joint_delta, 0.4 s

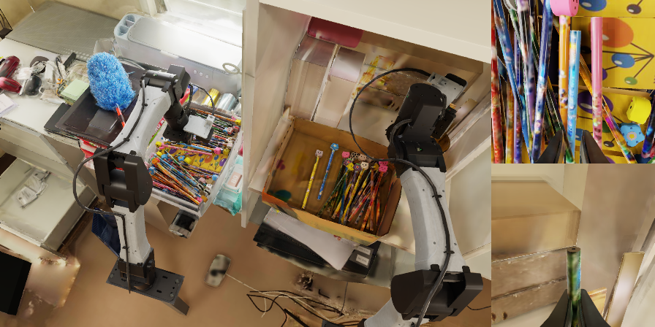R joints 13 103 109 -19 47 3, 515 -315 413, 82 -56 -15, -55 -83 12, 6. L joints 3 114 114 -86 10 93, 389 302 177, 8 -16 -98, -100 0 -8, 13. Camera -97 -2 962, 50 13 -86, 28 -96 2

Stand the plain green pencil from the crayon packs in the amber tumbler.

R497505496492503495494 L500500500499500501499
